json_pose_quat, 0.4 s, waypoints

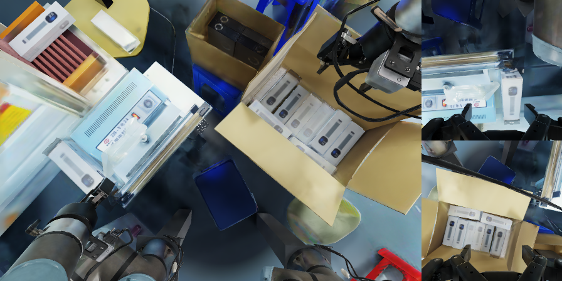R 543 -183 368, 0 0 -100, 44 90 0, 88. L 259 393 249, 29 32 -90, -73 68 0, 88. Camera 343 73 780, 14 3 -99, 5 -100 -2
{"right": {"position": [0.543, -0.183, 0.368], "rotation": [0.001, 0.226, 0.974, -0.001], "gripper": 0.088}, "left": {"position": [0.259, 0.393, 0.249], "rotation": [0.204, -0.390, 0.893, 0.091], "gripper": 0.088}}

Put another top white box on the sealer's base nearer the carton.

{"right": {"position": [0.640, -0.196, 0.250], "rotation": [0.010, 0.254, 0.967, 0.027]}, "left": {"position": [0.258, 0.393, 0.250], "rotation": [0.206, -0.390, 0.893, 0.090]}}
